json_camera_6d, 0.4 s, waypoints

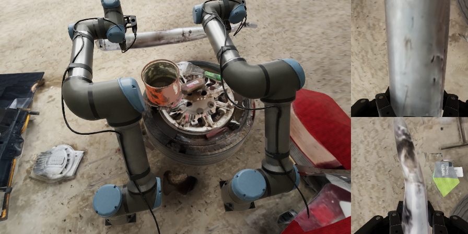R 287 -498 1176, 22 25 94, 15 94 -29, 44. L -284 -409 1150, -3 24 97, 16 96 -24, 74. Camera 1053, -2 -51 -86
{"right": {"position": [0.287, -0.498, 1.176], "rotation": [0.963, -0.209, -0.172, 0.154, 0.945, -0.289], "gripper": 0.044}, "left": {"position": [-0.284, -0.409, 1.150], "rotation": [0.987, -0.148, 0.065, 0.159, 0.958, -0.237], "gripper": 0.074}}

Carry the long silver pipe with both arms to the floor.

{"right": {"position": [0.264, -0.490, 1.308], "rotation": [0.968, -0.135, -0.211, 0.080, 0.965, -0.249], "gripper": 0.004}, "left": {"position": [-0.315, -0.439, 1.304], "rotation": [0.996, -0.084, 0.025, 0.088, 0.977, -0.194], "gripper": 0.034}}
